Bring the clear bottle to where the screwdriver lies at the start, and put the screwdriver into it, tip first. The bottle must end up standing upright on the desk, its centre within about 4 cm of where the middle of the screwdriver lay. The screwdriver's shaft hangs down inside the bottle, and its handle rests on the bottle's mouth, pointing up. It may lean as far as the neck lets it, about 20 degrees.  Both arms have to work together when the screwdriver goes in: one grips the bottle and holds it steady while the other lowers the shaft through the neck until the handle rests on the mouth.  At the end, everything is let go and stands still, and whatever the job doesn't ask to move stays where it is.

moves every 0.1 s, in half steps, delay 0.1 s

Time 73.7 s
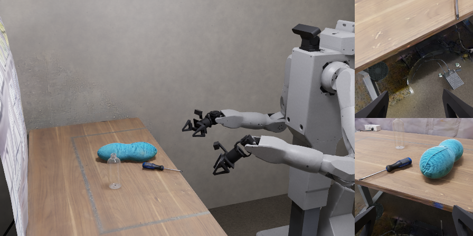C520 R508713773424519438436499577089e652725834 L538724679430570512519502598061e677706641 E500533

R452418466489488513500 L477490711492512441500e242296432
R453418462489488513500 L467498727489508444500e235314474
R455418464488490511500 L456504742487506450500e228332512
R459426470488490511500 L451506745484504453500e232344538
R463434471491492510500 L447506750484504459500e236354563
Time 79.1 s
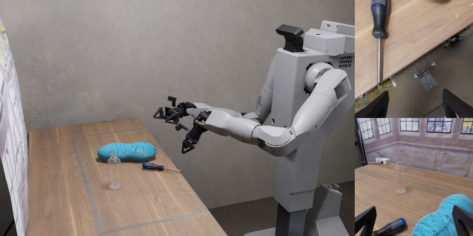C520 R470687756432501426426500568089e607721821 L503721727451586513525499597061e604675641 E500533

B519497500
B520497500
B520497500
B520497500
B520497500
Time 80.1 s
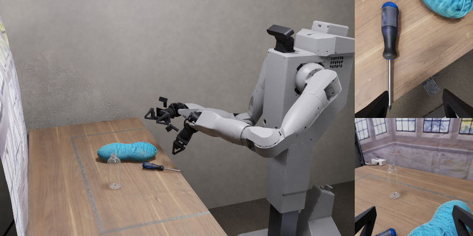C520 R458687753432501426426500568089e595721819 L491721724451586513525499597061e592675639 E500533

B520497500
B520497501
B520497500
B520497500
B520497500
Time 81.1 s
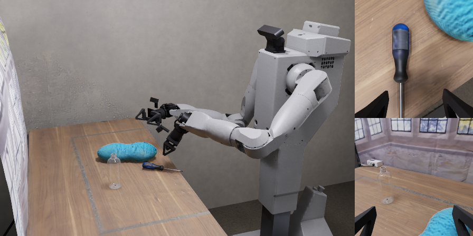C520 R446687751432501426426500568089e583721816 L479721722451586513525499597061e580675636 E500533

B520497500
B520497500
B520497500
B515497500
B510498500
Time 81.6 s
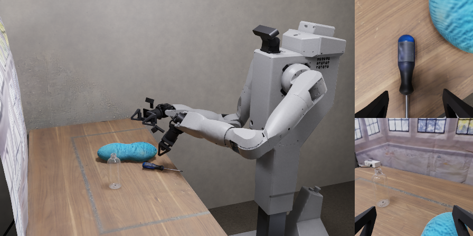C520 R440687749432501426426500568089e577721815 L473721720451586513525499597061e574675635 E500533

B505498500
hold
hold
hold
L489510501
L480518502
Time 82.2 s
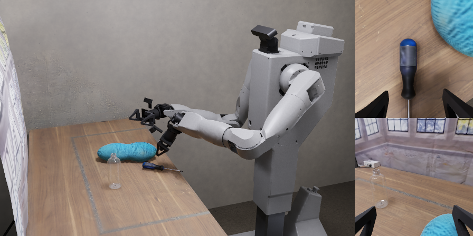C520 R439687749432501426426500568089e576721814 L471721720451586513525499597061e572675635 E500533

L460536502e470474516
L446544510e457466524
L437538505499498504500
L437530505500496506500
L468548509
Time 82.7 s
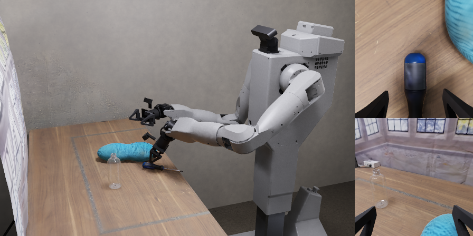C520 R439687749432501426426500568089e576721814 L460730719451586512525500597061e566671639 E500533

L491560510e485502520
L498552508e490500512
L497536503
L487508502
L494508505
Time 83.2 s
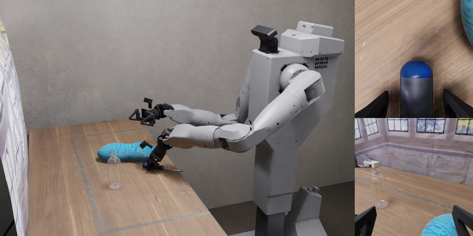C520 R439687749432501426426500568089e575721814 L458742720452587512524500597061e564672643 E500533

L496506505502500501460
L496502505501500503460
L499502504499500502473
L499502504500500500487
L499502504500500500487
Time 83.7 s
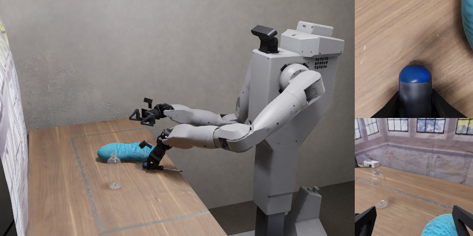C520 R439687749432501426426500568089e575721814 L457742720451586512524500597034e564672643 E500533

L501502504502500501487
L501488504
L498472499501500503490
L499438502507504511490
L497406497510506520490
L497374484517508533490
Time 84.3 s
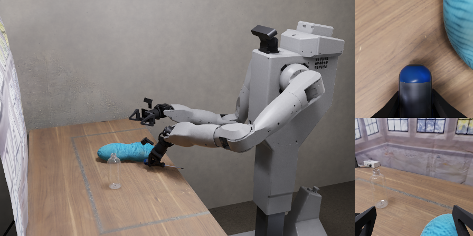C520 R439687749432501426426500568089e575721814 L459736722448584516527498596034e565671640 E500533

L502362480521510538490
L514362475525512541490
L520366471524512543490e570498419
R501504490 L526368471526514544490e576506428
R502506482 L530374472526514542490
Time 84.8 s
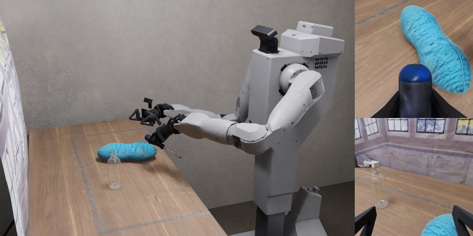C520 R439687749432501426426500568089e575721814 L460700720426555538540491591034e577665622 E500533

R504506453 L536386474525514541490
R507508427 L531376474524512543490
R511508392 L529366476526512544490e558514464
R512510376 L529366476526514544490e552520475
R513510368 L533378477526514542490
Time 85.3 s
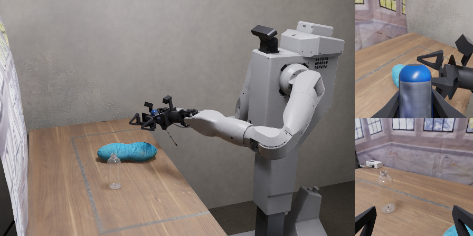C520 R441689733432501426426500568089e575722806 L468665716419513557556490582034e591665610 E500533

R512508365499498502500 L537394482525516540490
R502514377 L542394474526514542490
R492520388 L549398463526512544490e542526488
R481528414 L561434461521512538490e550532489
R475530433 L563474461520510529490
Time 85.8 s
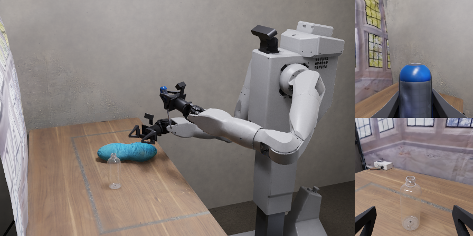C520 R443694701434501425425500566089e573722789 L479635710431469565569497572034e600668606 E500533

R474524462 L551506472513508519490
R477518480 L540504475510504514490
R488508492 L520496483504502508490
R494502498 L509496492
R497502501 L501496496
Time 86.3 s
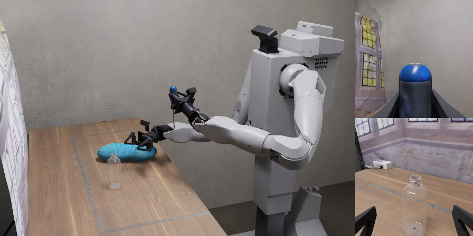C520 R438699694433501425425500567089e570720783 L488635704439455565573500568034e609672604 E500533

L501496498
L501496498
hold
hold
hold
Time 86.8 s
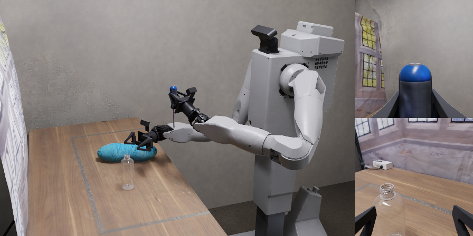C520 R438699694433501426426500567089e570720783 L489634704440454565573500568034e609671604 E500533

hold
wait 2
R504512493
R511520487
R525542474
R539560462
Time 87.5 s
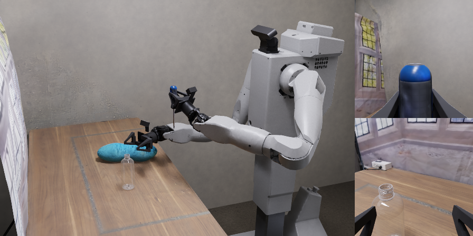C520 R438699693433499426426499567089e570720782 L489634704440454565573500568034e609671604 E500533

R539574451
R528572452
R496546453
R475524452e465484478
R460506449e448476477
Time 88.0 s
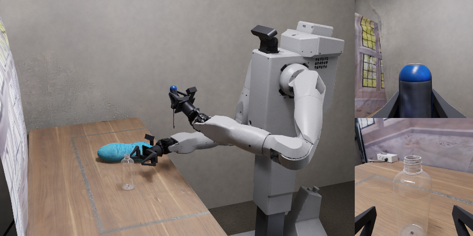C520 R444714681433501426426500567089e574721777 L489634704440454565573500568034e609671604 E500533

R454496454
R457498465
R466504468
R483502476
R490502486e480492504
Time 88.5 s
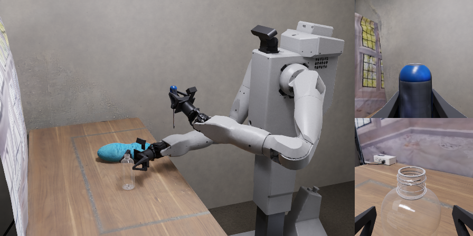C520 R434714672433500426426499567089e563715770 L489634704440454565573500568034e609671604 E500533

R495504496500502500464e486498512
R497508503502502501464
R493504510500502500478
R498504506500500500492
R498504506500500500492
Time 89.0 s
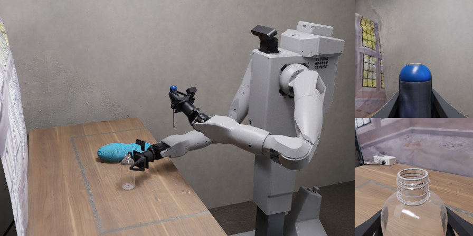C520 R434714669433500426426499567061e561714770 L489634704440454565573500568034e609671604 E500533

R498504506500500500492
R499496504
R499486502
R500478500
R500472500
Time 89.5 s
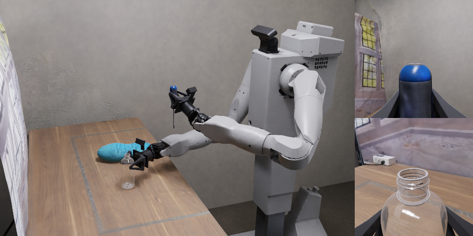C520 R434713670432501426426499568061e561714771 L489634704440454565573500568034e609671604 E500533

R500482500e490502512
R500492500e492502512
R497498503
hold
hold
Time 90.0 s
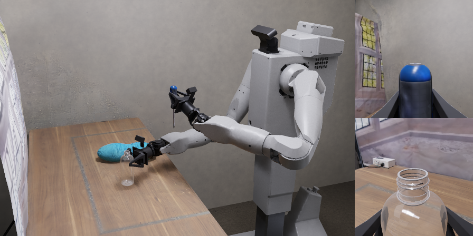C520 R433710671432500426426499568061e560713772 L489634704440454565573500568034e609671604 E500533

R503502497
hold
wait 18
R506502506 L499504502
R513502512 L497506501
R526502529 L494508504500502500490
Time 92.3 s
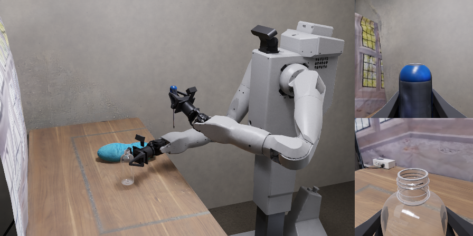C520 R434708671432500426426499568061e561714773 L489634704440454565573500568034e609671604 E500533

R537514543 L490510505500504500490
R549520558 L487514506502506501490
R555520564 L485514508502506501490
R558514569501500498490 L484514510500506500490
R558514569 L486514510500506500490
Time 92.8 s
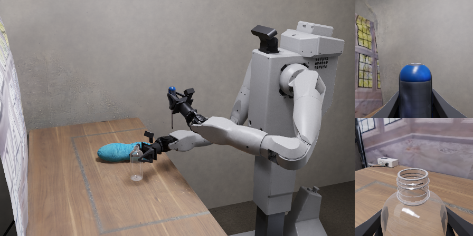C520 R445708681433500426426499567061e570720783 L487636705443454568576501565034e606672606 E500533

R558512567 L484512510502506501490
R561512566 L484514510502506501490
R561512566 L484514510500506500490
R561514566501500498490 L487512508500508500490
R560514563 L487512508500508500490
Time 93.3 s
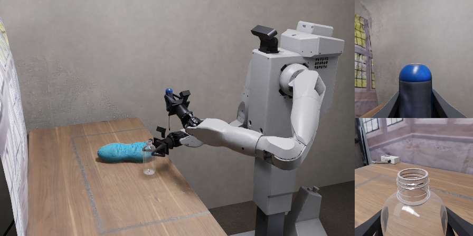C520 R459708696433500426426499567061e584726798 L483638707447454571580501560034e603674608 E500533

R562512564 L484514510500506500490
R557514558 L484516512501506498490
R554518555 L484518512503506499490
R539526542 L486524517
R530530531 L485530520500504500490
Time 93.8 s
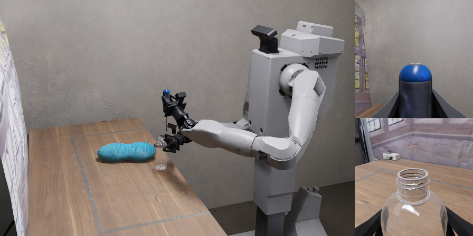C520 R472709710432500426426500568061e597728810 L480641709451454574583501556034e599675611 E500533

R516532516 L487536527
R508530507 L490540532
R501522503 L492540531e489534528
R499518502 L491540527e493534527
R500510500 L493534521
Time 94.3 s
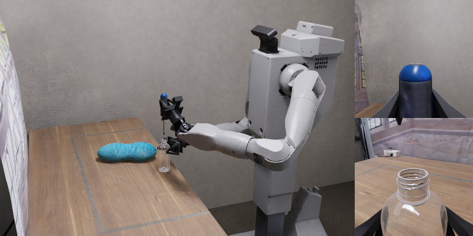C520 R475714713432500426426500568061e601728814 L477647715452454575584502554034e595679616 E500533

R500508500 L495526515
R500508500 L498510506
R500508500 L499506502
R500508500 L499506502
R500508500 L499506502
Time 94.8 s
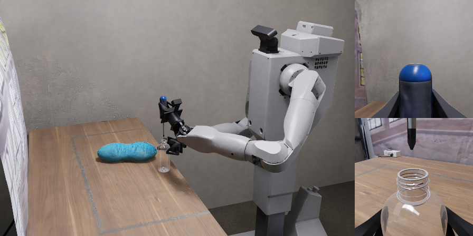C520 R475714713432500426426500568061e601728814 L476651717452454575584501554034e595681618 E500533

R500508500 L501506503
R500506500 L501506503
R500506500 L500506500
R500506500 L500506500
R500506500 L500504500
R500506500
R500506500
R500506500
R499504502
R499504502
R500506500
R500506500
R499504502
R500504500
R500504500
R500504500
R500504500
R500504500
R500504500
R500504500
R500504500
R500504500 L500506500
L500510500
R500504500 L502520501
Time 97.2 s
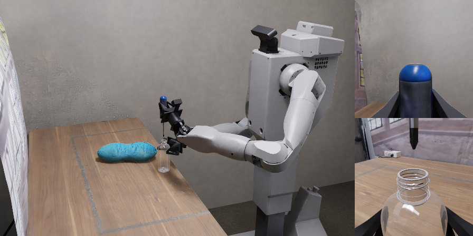C520 R475714713433499426426500567061e601728814 L476651717452454575584501554034e595681619 E500533

L504528501
L502536501
L501542503
L499550502
L501558503
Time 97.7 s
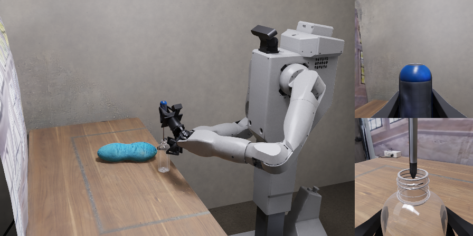C520 R475714713433500426426500567061e601728814 L477658717452453574584501555034e596684620 E500533

R500504500 L501564503
L499568502e511538525
L499570502e512540527
L499570504
L501562504
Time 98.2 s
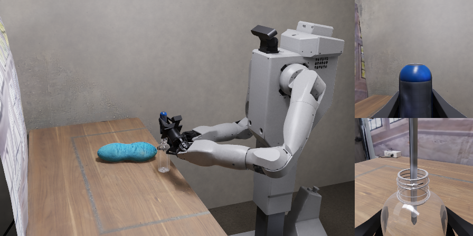C520 R475714713433500426426500567061e601728814 L476673717452453574584501555034e598690624 E500533

L501546503
L500526500
L500516500
L499510502
L501506503
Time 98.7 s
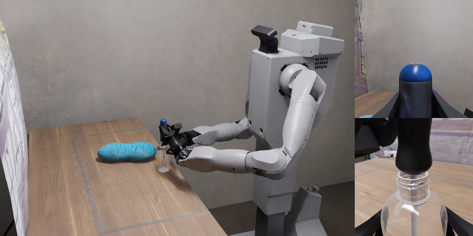C520 R475714713433500426426500567061e601728814 L476681718452453574584501555034e598693627 E500533

L502504501
L500504500
L500504500
L500504500
L500504500
L500504500
hold
L500504500
hold
L500504500
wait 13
L500504500500500500540
L500504500500500500540
L500502500501500498540
L502500501500500500527
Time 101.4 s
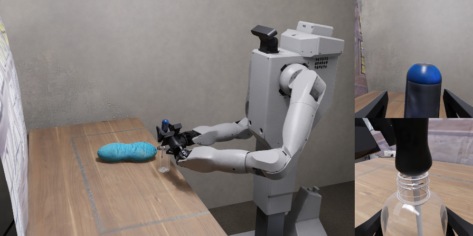C520 R475714713433500426426500567061e601728814 L476681717452454574584501555069e598693627 E500533

L500502500500500500515
L500502500500500500506
hold
hold
hold
R499502502498500499530 L504500493
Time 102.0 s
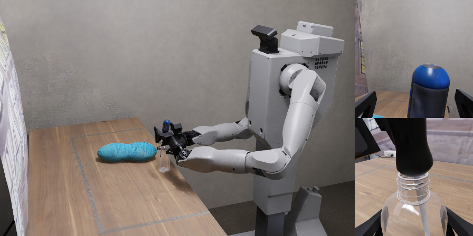C520 R475714713433500426426500567061e601728814 L476681717452454574584501555089e599693626 E500533

R499504502499500497530 L511498485
R503500499498498499521 L521492467
R503488497 L527488448
R503488503 L536486432
R504488506 L543484424e563490455
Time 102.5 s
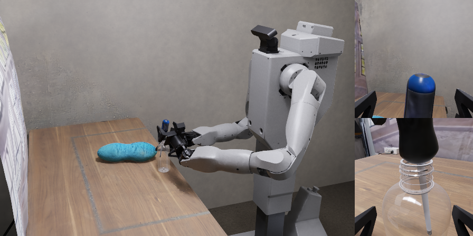C520 R475716713433502426426501567089e602728815 L481678712453453574584501554089e603691622 E500533

R522486524 L543488432e561494461
R537486541 L538496441
R552488554 L529504463
R557490558 L519500474
R548492547 L508500488
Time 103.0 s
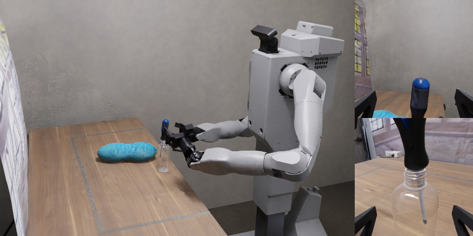C520 R482711721433500426426500567089e608727821 L489674697452454574584501555089e614688613 E500533

R536494532 L504502495
R519500514
R507500504
hold
hold
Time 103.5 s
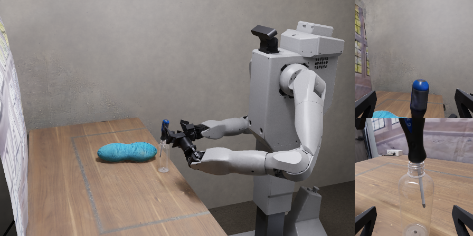C520 R488711727433501426426501567089e614725827 L490674697452454574584501555089e615687612 E500533

hold
hold
hold
hold
hold
hold
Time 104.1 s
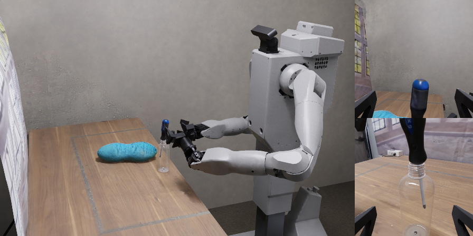C520 R488710727433501426426501567089e614725827 L490674697452454574584501555089e615687613 E500533

hold
hold
hold
hold
hold
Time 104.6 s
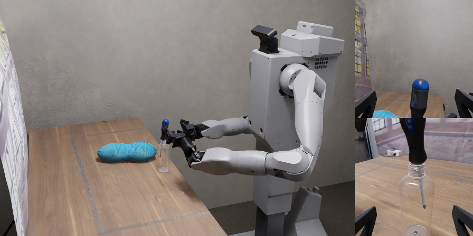C520 R488710727433501426426501567089e614725827 L490674697452454574584501555089e615687613 E500533

hold
hold
hold
hold
